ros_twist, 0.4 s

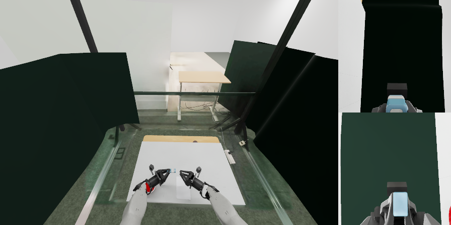R 511 -20 145, 58 82 0, 0 0 -100, 40. L 527 67 141, 57 -82 -1, 0 -1 100, 14. Base. Camera 155 60 950, 79 0 -62, 0 -100 -1

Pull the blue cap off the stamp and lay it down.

right_twist: {linear: {x: 0.003, y: 0.009, z: 0.002}, angular: {x: 0.01, y: 0.00, z: 0.00}}
right_gripper: {position: 0.040}
left_twist: {linear: {x: 0.003, y: 0.014, z: 0.001}, angular: {x: -0.01, y: 0.00, z: 0.03}}
left_gripper: {position: 0.000}
cmd_vel: {linear: {x: 0.000, y: 0.000}, angular: {z: 0.000}}
